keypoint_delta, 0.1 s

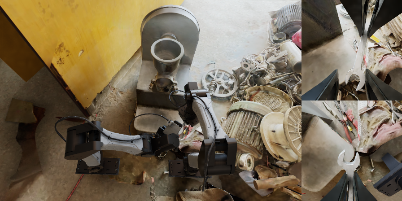R 178 835 353, -2 100 0, 57 1 -82, 10. L 109 850 310, 50 58 64, 78 3 -63, 41. Camera 1070, 0 87 49, 100 0 0

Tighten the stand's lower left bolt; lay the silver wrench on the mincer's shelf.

R500500500506500492495500508 L502498499504500495498500502
